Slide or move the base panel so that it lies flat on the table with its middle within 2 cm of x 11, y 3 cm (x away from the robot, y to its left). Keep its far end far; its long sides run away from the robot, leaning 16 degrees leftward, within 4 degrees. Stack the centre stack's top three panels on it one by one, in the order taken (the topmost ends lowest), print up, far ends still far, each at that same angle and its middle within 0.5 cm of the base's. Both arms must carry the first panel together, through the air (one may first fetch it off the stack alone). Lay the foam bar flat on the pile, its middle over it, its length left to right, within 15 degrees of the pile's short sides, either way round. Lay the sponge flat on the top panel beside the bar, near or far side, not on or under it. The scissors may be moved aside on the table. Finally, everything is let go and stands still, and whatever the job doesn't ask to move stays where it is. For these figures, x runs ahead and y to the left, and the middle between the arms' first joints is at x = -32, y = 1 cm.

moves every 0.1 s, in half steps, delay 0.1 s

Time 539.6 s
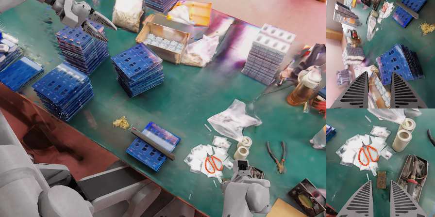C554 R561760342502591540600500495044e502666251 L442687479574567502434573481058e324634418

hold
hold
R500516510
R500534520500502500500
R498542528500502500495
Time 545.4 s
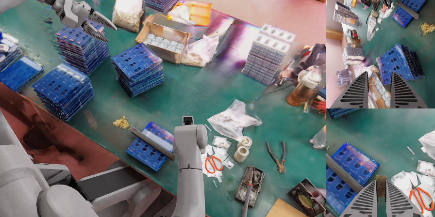C554 R514754383498592540600501502021e498678276 L442687479574567502434573481058e324634418

R476492536e515482528
R474498536e504494531
R468500546
R444508552
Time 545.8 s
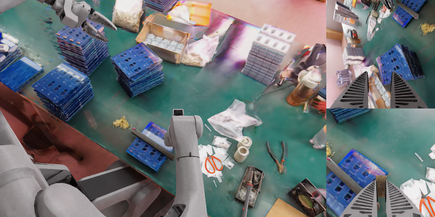C554 R508753391500591541600500501021e499677282 L442687479574567502434573481058e324634418

R459510532
R464522527e497498526
R461536533e494500527
R461532549
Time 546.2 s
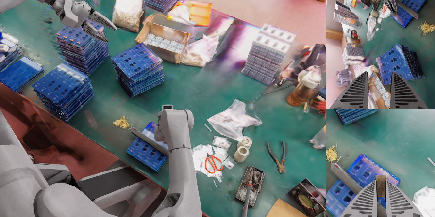C554 R498758396499592539600500502021e496679288 L442687479574567502434573481058e324634418

R474518536
R489514516
R503518505e517484497
R502516502e523478497
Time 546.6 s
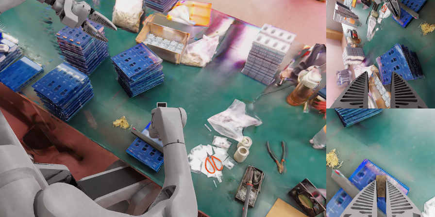C554 R492763400498592539600501503021e495679291 L442687479574567502434573481058e324634418

R521498508
R515500505500502498514
R506502501500502500514
R502502502500500500509
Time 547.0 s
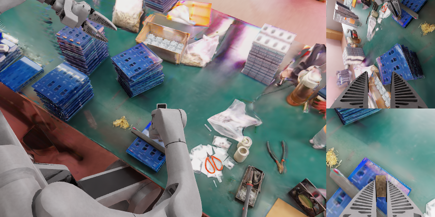C554 R495762401499592540600500502033e497677291 L442687479574567502434573481058e324634418

hold
hold
hold
R502500500500500498508
R502498500500500498508
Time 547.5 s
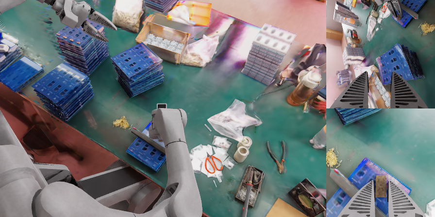C554 R495763401499592540600500502037e498676291 L442687479574567502434573481058e324634418

R501468496500500500507e525474497
R499438494e535462497
R519418475511504496511
R519420447519508496509
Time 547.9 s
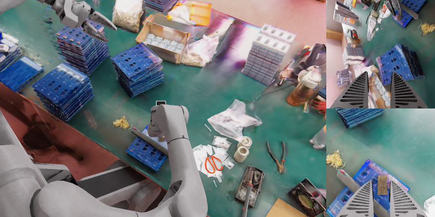C554 R495752400500590543600500501047e502672285 L442687479574567502434573481058e324634418

R511440417520508500514
R511448408520508500510e512464341
R509448406520510500514e499448336
R513442407520510500510
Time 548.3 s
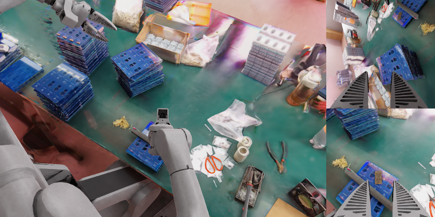C554 R497738386503582557600499495064e504667261 L442687479574567502434573481058e324634418

R505472438510506500506
R503500468
R501502494
hold
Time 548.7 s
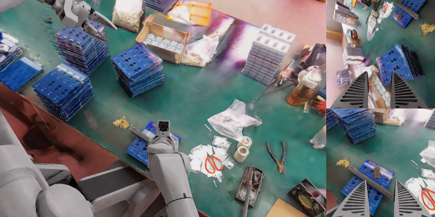C554 R498734378504579561600500493069e502661246 L442687479574567502434573481058e324634418

hold
hold
hold
hold
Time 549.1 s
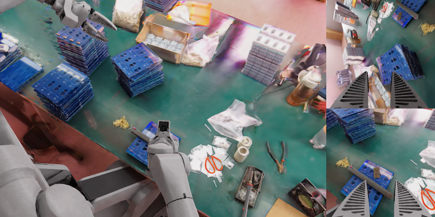C554 R498734378505579561600500493069e502661246 L442687479574567502434573481058e324634418

hold
hold
hold
hold
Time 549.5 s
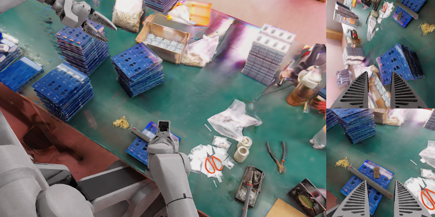C554 R498734378505579561600500493069e502661246 L442687479574567502434573481058e324634418

hold
hold
hold
hold
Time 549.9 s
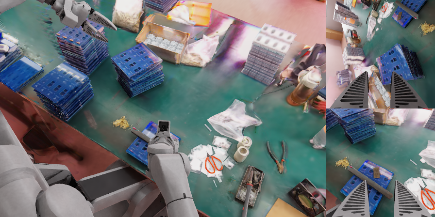C554 R498734378505579561600500493069e502661246 L442687479574567502434573481058e324634418

done
